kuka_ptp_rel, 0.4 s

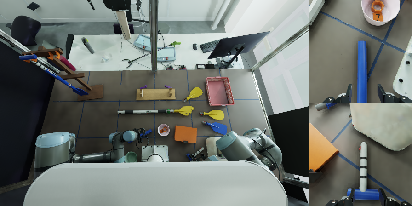R joints -28 -101 141 -108 68 175, 7 -358 86, 16 -24 -96, -84 -55 0, 52. L joints -11 -107 -121 -96 -94 -19, 219 144 87, 6 -13 -99, -89 -45 1, 57. Camera 152 -4 1276, 32 0 -95, -2 -100 -1

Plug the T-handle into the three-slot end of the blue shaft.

R: PTP_REL {A1 0.04, A2 -0.07, A3 0.02, A4 0.06, A5 0.02, A6 -0.03}
R: GRIP(52.7)
L: PTP_REL {A1 -0.11, A2 -0.01, A3 -0.02, A4 0.14, A5 -0.25, A6 -0.09}
L: GRIP(56.1)
